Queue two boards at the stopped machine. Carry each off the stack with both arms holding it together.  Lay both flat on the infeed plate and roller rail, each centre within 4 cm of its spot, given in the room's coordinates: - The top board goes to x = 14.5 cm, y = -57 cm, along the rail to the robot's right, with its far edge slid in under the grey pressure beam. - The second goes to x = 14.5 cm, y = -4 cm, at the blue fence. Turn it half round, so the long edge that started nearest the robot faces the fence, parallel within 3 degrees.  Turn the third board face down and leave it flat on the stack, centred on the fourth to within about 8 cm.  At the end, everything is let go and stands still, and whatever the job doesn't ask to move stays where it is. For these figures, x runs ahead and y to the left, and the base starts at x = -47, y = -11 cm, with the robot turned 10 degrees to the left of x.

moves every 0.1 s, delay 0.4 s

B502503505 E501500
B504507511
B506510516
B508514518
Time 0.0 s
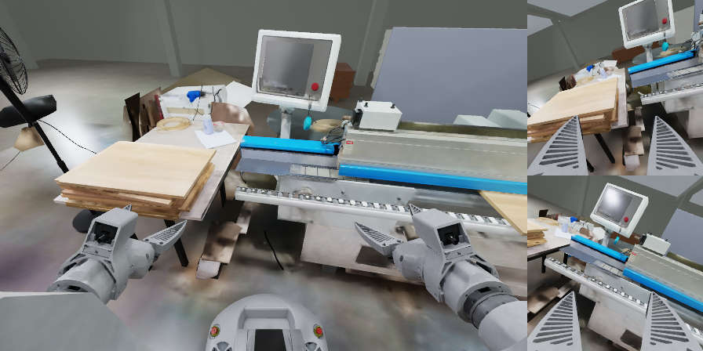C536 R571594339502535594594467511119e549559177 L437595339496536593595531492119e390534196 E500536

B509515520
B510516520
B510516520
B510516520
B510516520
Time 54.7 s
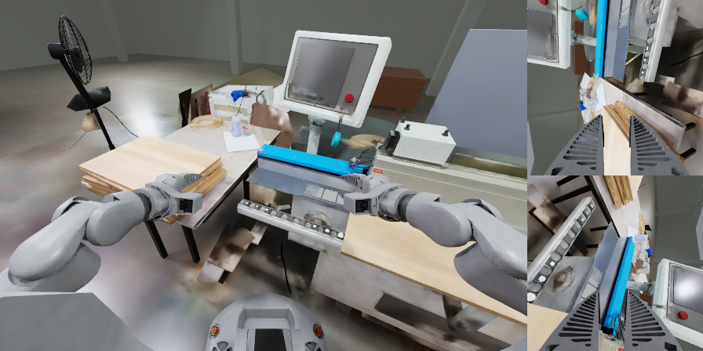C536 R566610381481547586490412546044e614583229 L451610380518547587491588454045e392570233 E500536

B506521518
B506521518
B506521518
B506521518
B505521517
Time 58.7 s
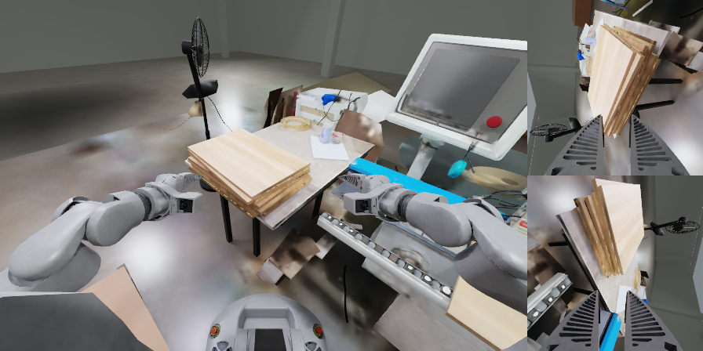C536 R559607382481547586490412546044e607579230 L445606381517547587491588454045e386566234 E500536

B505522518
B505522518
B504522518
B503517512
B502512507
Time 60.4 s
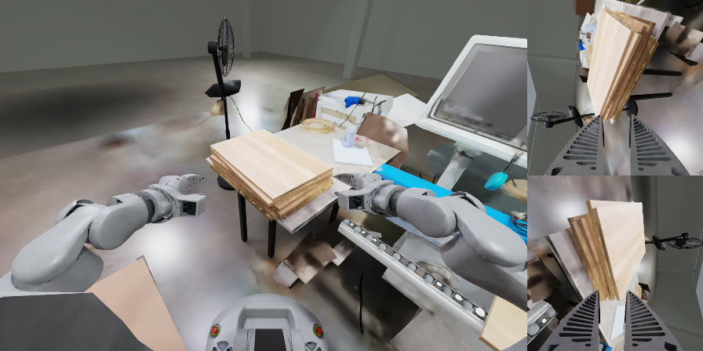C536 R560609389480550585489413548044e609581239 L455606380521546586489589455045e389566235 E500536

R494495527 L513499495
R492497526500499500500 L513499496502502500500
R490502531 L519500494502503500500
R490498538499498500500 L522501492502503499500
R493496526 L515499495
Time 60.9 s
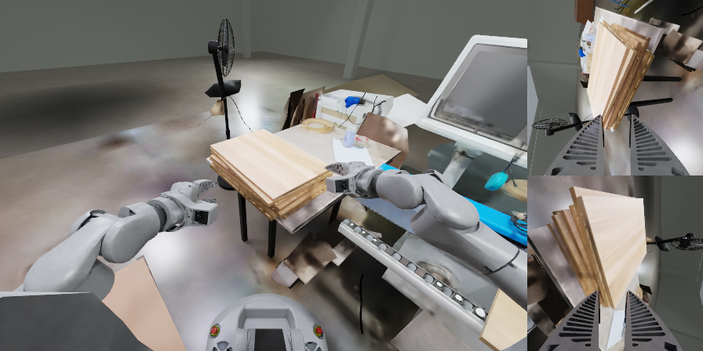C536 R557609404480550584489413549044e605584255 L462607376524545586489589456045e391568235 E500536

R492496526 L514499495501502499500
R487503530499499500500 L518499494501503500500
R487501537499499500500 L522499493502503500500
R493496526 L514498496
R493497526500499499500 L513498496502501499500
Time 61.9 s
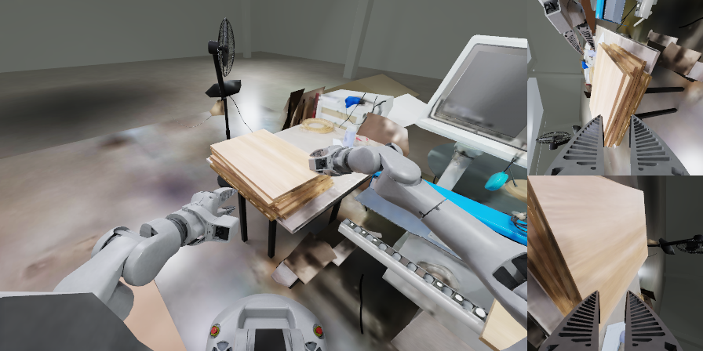C536 R550613432477554581485416552044e595583282 L480609371531542585487591460045e396572236 E500536

R487499537499498500500 L521500493502503500500
R490497525 L513498496
R491500522 L514499496501502500500
R491507522500499500500 L519500494502503500500
R492508521 L518500494502503499500
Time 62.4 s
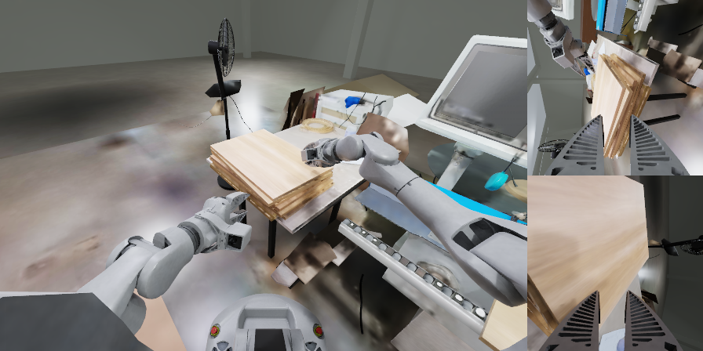C536 R545615448476557579484418554044e585578297 L490610368535540584485592462045e398574237 E500536

R493504517500499500500 L514499496
R495506512 L512499497
R496507509 L511499497501501500500
R497507506 L508500498
R497506504 L506500499501501500500
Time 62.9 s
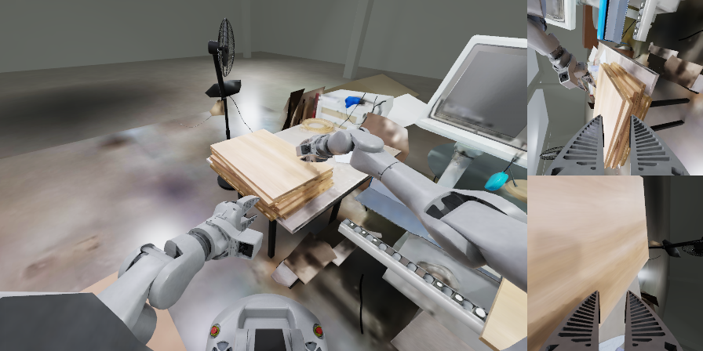C536 R542618458476557579484418554044e577572306 L498611365539538584485592465045e400577238 E500536

R498505503 L505499499
R498505503 L506499499
R497504503 L506499499
R497503502 L505499499501501500500
R497503502 L505500499
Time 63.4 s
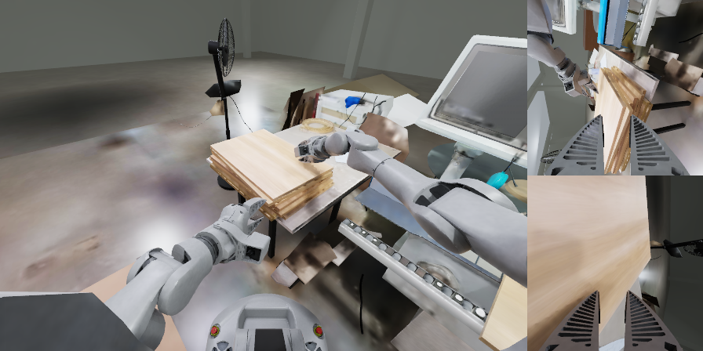C536 R542622461476557579484418554044e573568309 L501611364540538584484592465045e402578238 E500536

R498503502 L504500499
R498501501 L503499500
R498500500 L502498500
R497500499 L502498500
R497500499 L502498500
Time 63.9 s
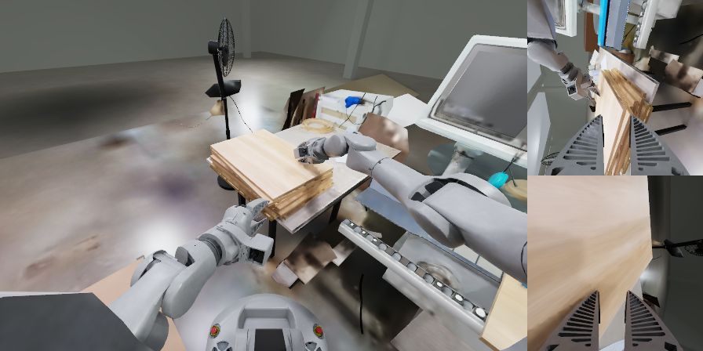C536 R542624462476557579484418554044e571567310 L503611363540538583484593466045e403579238 E500536

R498500499
R498501499
hold
hold
hold
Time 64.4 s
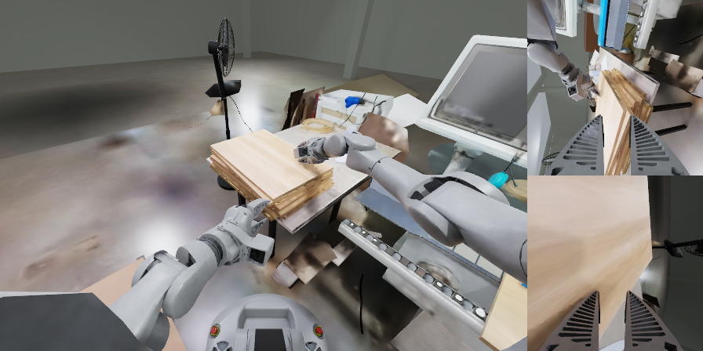C536 R542624463475557579483418554044e571567311 L504611363540537584484593466045e403579238 E500536

hold
R500505498
R500511497
R500514494
R500513493
R500515490
R500517487
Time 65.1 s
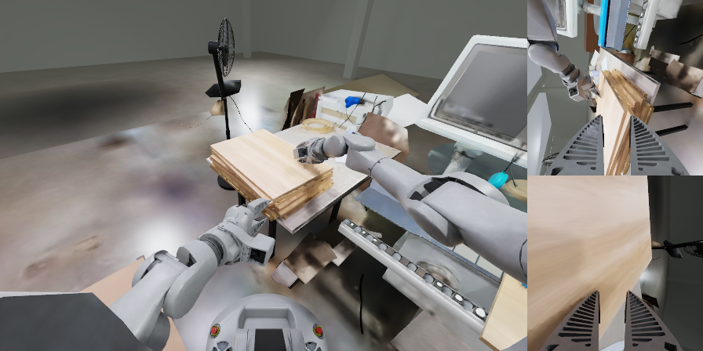C536 R541625462475556579483417554044e571567310 L504611363541537584484593467045e403580238 E500536

R500518483497500499500
R501518480496500499500
R502518476496500500500
R503517474497500500500
R503518473497501499500
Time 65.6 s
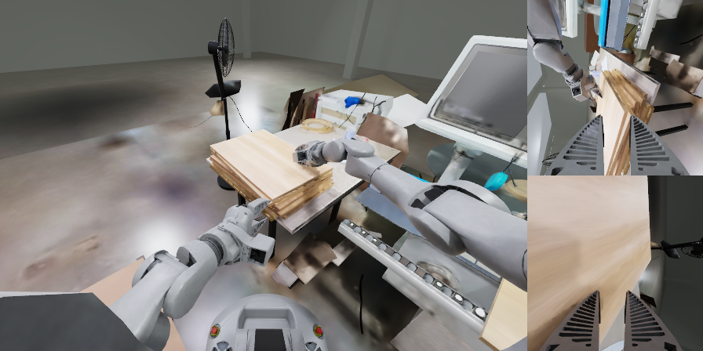C536 R540625461475554580483416551043e573571307 L504611363541537584484593467045e403580238 E500536

R503518473496501499500
R503518473496501499500
R504519473496500499500
R503518472496500499500
R503519472496501500500
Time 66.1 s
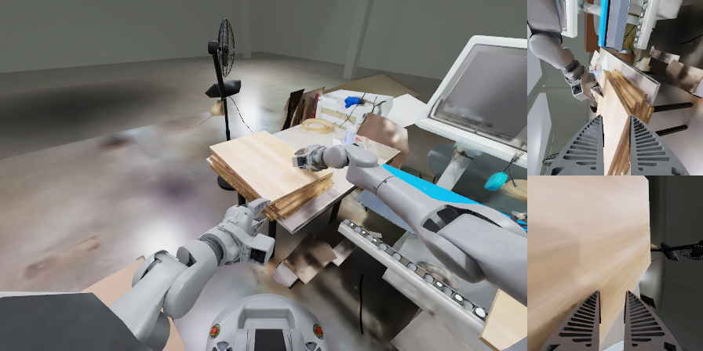C536 R539625452474554580483416551042e578577300 L504611363541537584484593467045e403580238 E500536

R503519472496501500500
R503519472496501499500
R503518472496501499500
R502518472495500499500
R502517472495500500500
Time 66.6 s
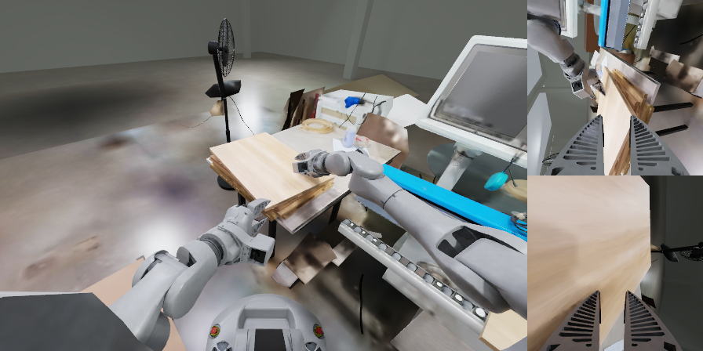C536 R538625443474553581483415551041e583582292 L504611363541537584484593467045e403580238 E500536

R502518472496501500500
R502519472496501500500
R502518472496500499500
R502517472496500499500
R502517472496501500500
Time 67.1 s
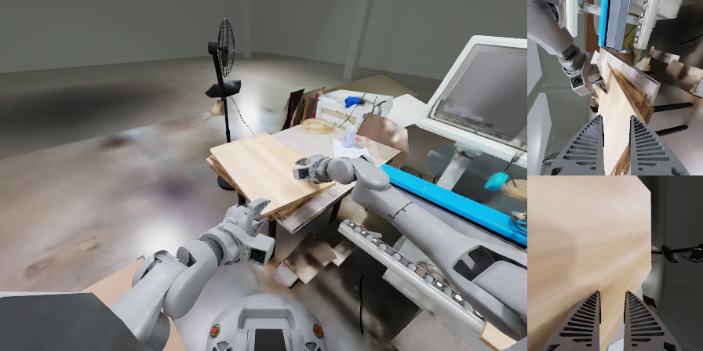C536 R538625434474554580483416551041e586586284 L504611363541537584484593467045e403580238 E500536

R502517472495501500500
R501518472495500499500
R501517473496500499500
R502521469495501500500e508504479
R501520468496501500500
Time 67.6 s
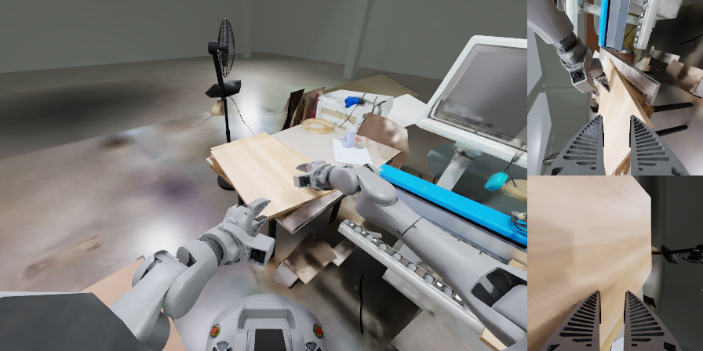C536 R537625424475553581483416551041e590589276 L504611363541537584484593467045e403580238 E500536

R501519471496500500500
R501519471495500500500
R501519472495500499500
R501513474495500499500
R501506476495501500500
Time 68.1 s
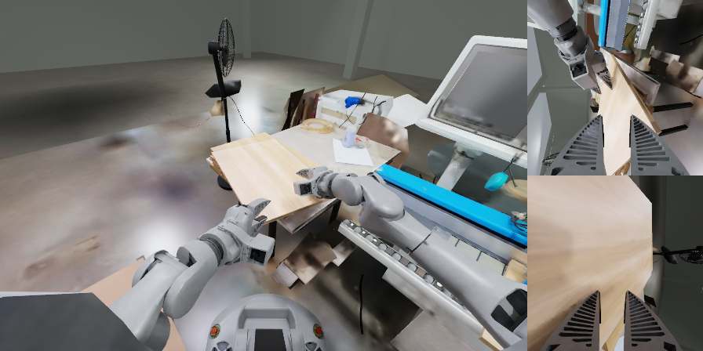C536 R537625415475553581483415550041e593590269 L504611363541537584484593467045e403580238 E500536

R501493479496501500500
R502480484
R503469491
R503464496
R503469499
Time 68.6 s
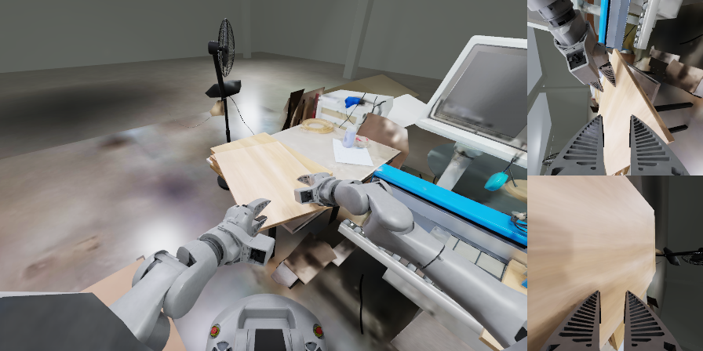C536 R536625405475557579482418554043e596590264 L504611363541537584484593467045e403580238 E500536

R504474503
R504486503
R504494504
R504500503
R504502503
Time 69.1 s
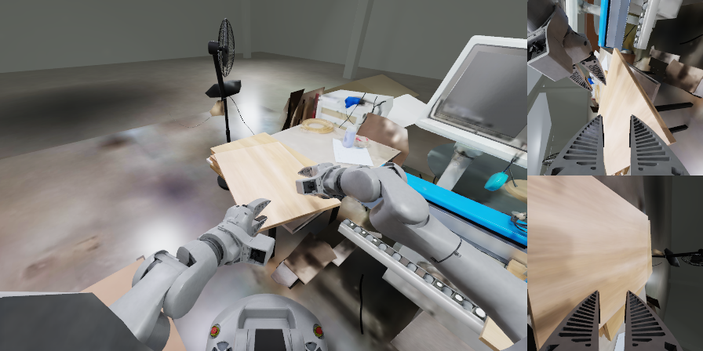C536 R536612401475557578482418555044e598589264 L504611363541537584484593467045e403580238 E500536

R500500500
R500500500
hold
R502500501
R502500501
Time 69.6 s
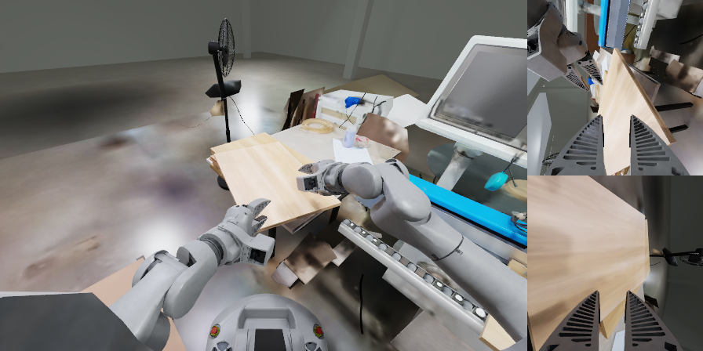C536 R536611402475557578482418554044e598589265 L504611363541537584484593467045e403580238 E500536

R502500501
hold
hold
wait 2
R514503496503497501500 L501503498501501500500
R527505490507495503500 L503506496502501499500
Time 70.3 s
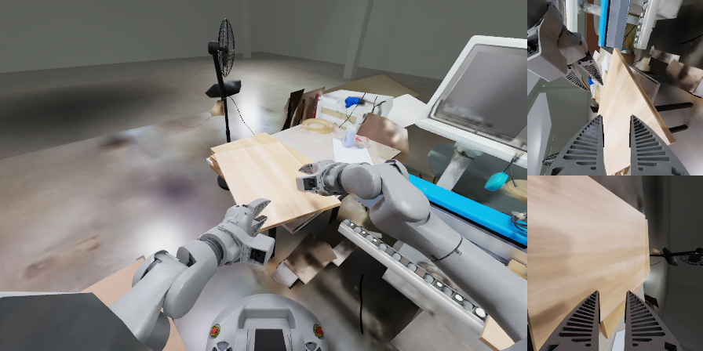C536 R536611402475557578482418554044e600588262 L504611363541537584484593467045e404580238 E500536

R531516481506493502500 L504510494502500499500
R529522477505492502500 L504511493502500499500
R531521479505493502500 L503509494502500498500
R530523478505493502500 L503509494502500498500
R529521478505493503500 L504510493502500499500
R530521478505493503500 L504509494502500499500
R530519479505494503500 L503509494502500498500
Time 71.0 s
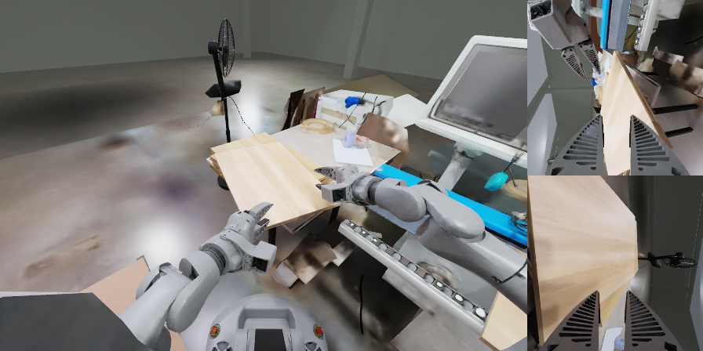C536 R550610400466544583484410540044e611583250 L506613361542533585485594471045e404580236 E500536

R529521481507494504500 L503513494504500498500
R528524482508494505500 L503518492506500497500
R524523485507495504500 L502517493505499497500
R512528490509497505500 L501525495508499496500
R503531495512499507500 L500532497512500494500
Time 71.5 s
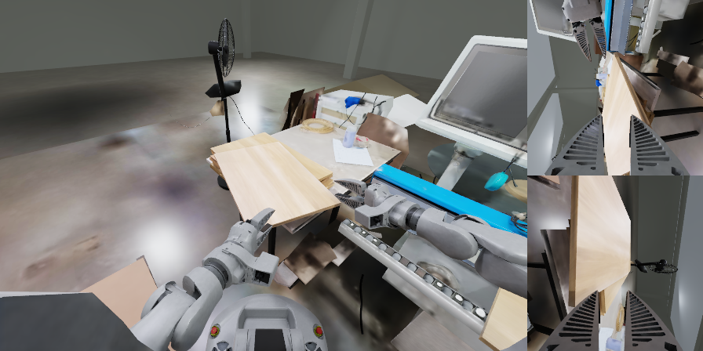C536 R568616392454528585486404524044e617576239 L508617359543526586489596476045e406581233 E500536

R500524498509500506500 L499530497508500495500
R495512513507500505500 L500519511506500497500
R488508522507499504500 L503512523506500497500
R486503526505500503500 L503507529504499497500
R488497525503500502500 L504501527503499498500
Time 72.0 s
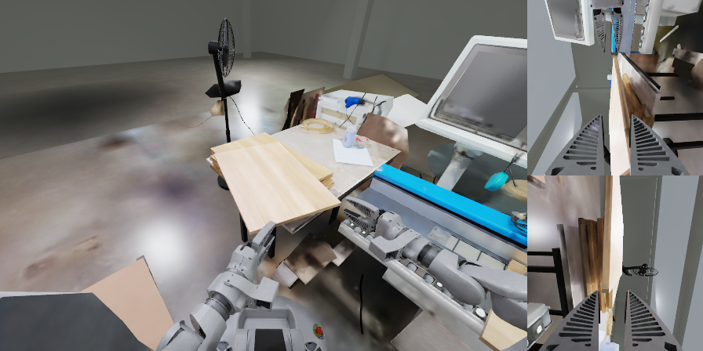C536 R575631387449510586494400508044e612581242 L508629356544509589496600492045e411585232 E500536

R488497519 L504498522
R492497511 L502499513
R492498508 L501499510
R491502507501499501500 L501501510500500499500
R492501507 L501501510
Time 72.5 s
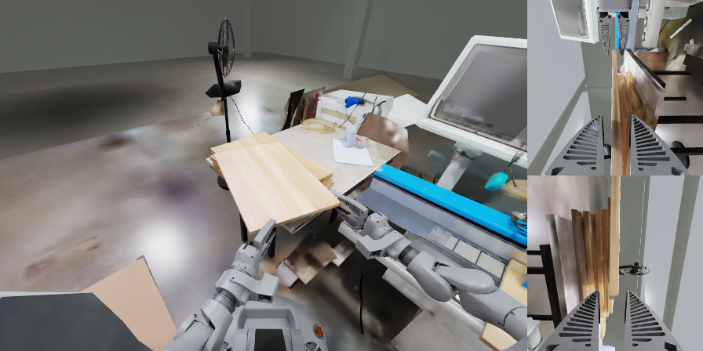C536 R570633398449502586498400501044e603588253 L510632367544502590499600498045e417589239 E500536

R493499506 L501500509
R493499504 L501499507501500499500
R493501503 L501500506
R495502503 L500500506
R495501503 L500500506
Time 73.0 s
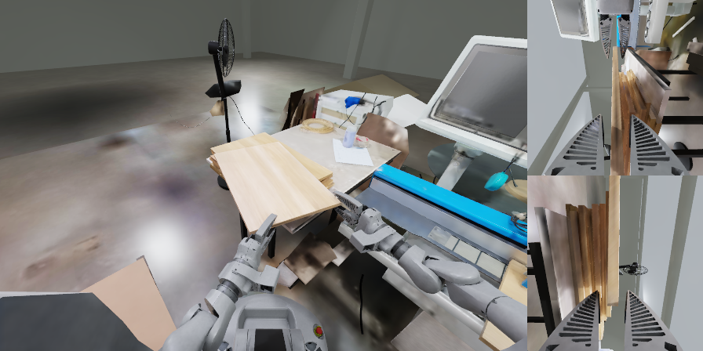C536 R568633402449500586499400499044e600589258 L511632372544501590499600499045e419590243 E500536

R494501503 L500500506
R494501501 L500500504
R495501499
R496502498
R496501498
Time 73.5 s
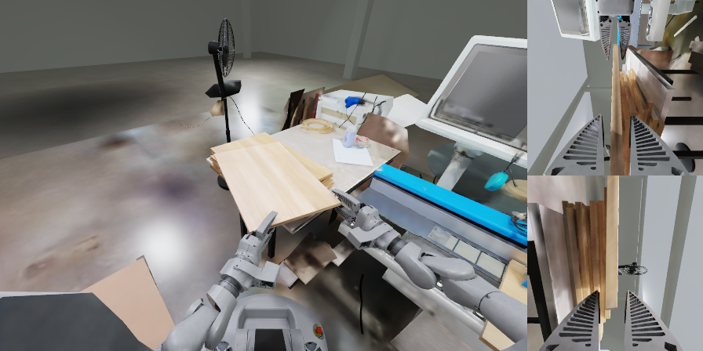C536 R567633404449500586499400499044e599589260 L511632374544500590499600500045e420591245 E500536

R496501498
R496501498
R497501498
hold
hold
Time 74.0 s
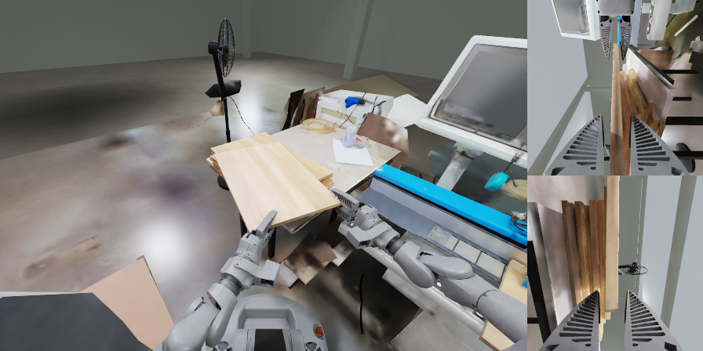C536 R566633404449500586499400500044e599589261 L511632375544500590500600500045e420591245 E500536

hold
hold
R500500500501500500460 L500500500500500499460
R500500500501500500460 L500500500500500499460
R501500501500500500474 L500500500500500500474
R501499501500500500478 L500500500501500500477
